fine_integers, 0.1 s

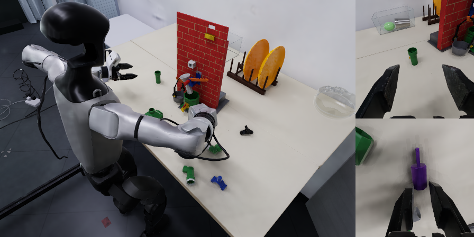R 238 -186 20, -4 5 -100, 30 95 3, 19. L 262 232 120, 95 -19 -25, -23 -96 -14, 59. Camera -118 -534 683, 44 54 -72, 77 -64 0
23823,-18596,1993,-4728,-30618,-636,1897,26154,23151,11980,24247,-4221,19004,5889

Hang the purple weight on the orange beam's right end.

23616,-18655,1968,-4707,-30564,-553,0,26156,23145,11963,24245,-4222,18999,5960
